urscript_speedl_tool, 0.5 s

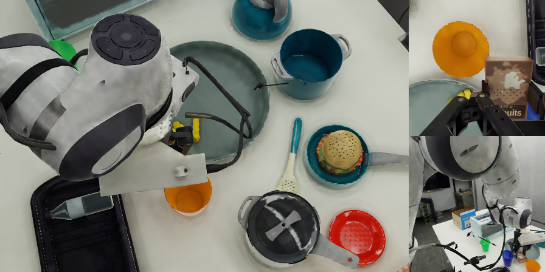R -87 794 277, -3 100 -3, -99 -3 -14, 48. Camera 918, 0 93 38, 100 0 0

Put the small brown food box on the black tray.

speedl(in_tool([0.080, 0.079, 0.010, 0.00, 0.00, -0.01]), a=5)
rq_move(116)
